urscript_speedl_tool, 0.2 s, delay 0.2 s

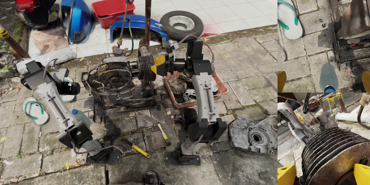R 63 509 482, -97 15 17, 22 40 89, 70. L -388 629 431, 1 88 47, 100 0 -3, 94. Camera 939, -2 84 54, 100 2 0

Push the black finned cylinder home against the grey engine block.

speedl(in_tool([0.004, -0.025, 0.000, 0.04, -0.07, 0.06]), a=5) # right
rq_move(66) # right
speedl(in_tool([0.000, 0.000, 0.000, 0.00, 0.00, 0.00]), a=5) # left
rq_move(0) # left
